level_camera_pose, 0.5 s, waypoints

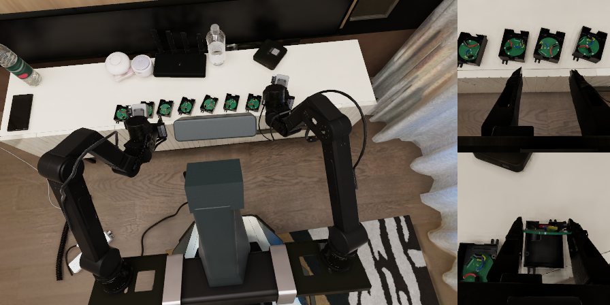R 177 848 503, 20 49 85, 97 0 -23, 41. L -270 811 372, -7 57 82, 100 0 9, 50. Camera 1073, -1 95 30, 100 1 0
R544712376520549585597500477041 L432703343493557582600500509050

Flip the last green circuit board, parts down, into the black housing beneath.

R546719379522549584597499476035 L432703343493557582600500508049
